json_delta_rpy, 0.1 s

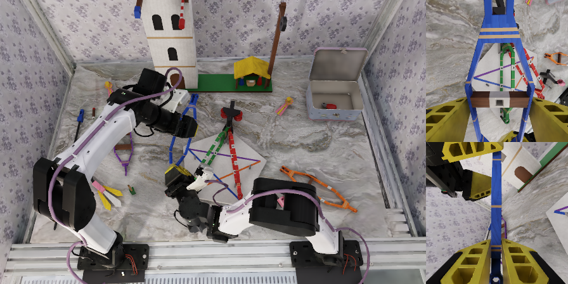R 224 124 129, 92 39 -5, 18 -53 -83, 10. L 328 96 174, 19 -52 -84, -45 -80 39, 63. Camera -152 2 953, 49 1 -87, -1 -100 -2

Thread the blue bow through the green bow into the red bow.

{"right": {"grip": 0.00}, "left": {"grip": 0.83}}
